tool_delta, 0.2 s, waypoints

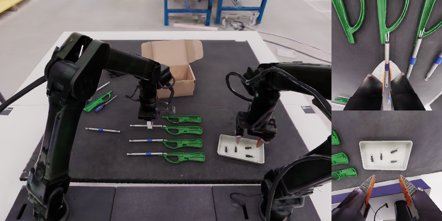R 255 526 417, 0 100 -1, 97 0 -23, 55. L -63 592 552, 0 100 -1, -4 -1 -100, 9. Camera 623, 0 69 73, 100 1 0

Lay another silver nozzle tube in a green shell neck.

R500500500500500500501 L500498500501500500491
